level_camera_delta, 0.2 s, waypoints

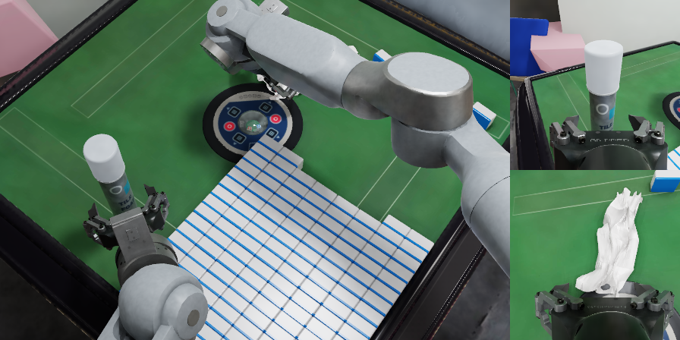R 38 967 778, 24 90 36, 71 9 -69, 101. L -211 841 450, -35 52 78, 91 0 41, 80. Camera 987, 0 86 51, 100 0 0

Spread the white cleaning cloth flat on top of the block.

R502508500499500499448 L490500520500499500486
